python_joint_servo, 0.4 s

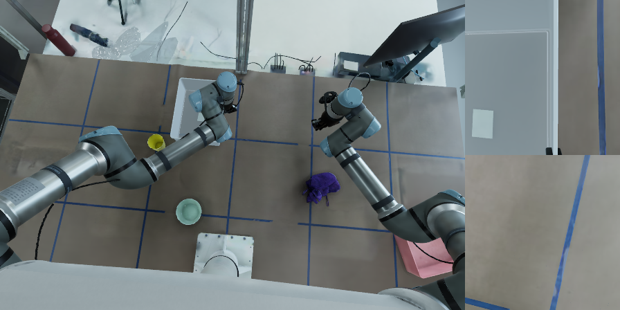R joints 60 -60 78 -75 127 31, 634 -414 117, -2 9 -100, 19 -98 -9, 17. L joints -46 -164 -36 -102 -117 -51, 689 50 101, 0 10 -100, -4 -99 -10, 5. Camera 174 -28 1313, 24 1 -97, 6 -100 0
right.servo_j([1.051, -1.051, 1.353, -1.307, 2.217, 0.538])
right.gripper.move(0.017)
left.servo_j([-0.800, -2.856, -0.633, -1.784, -2.044, -0.898])
left.gripper.move(0.005)

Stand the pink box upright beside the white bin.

right.servo_j([1.132, -1.382, 1.603, -1.302, 2.301, -0.012])
right.gripper.move(0.036)
left.servo_j([-0.811, -2.837, -0.713, -1.718, -2.049, -0.888])
left.gripper.move(0.030)
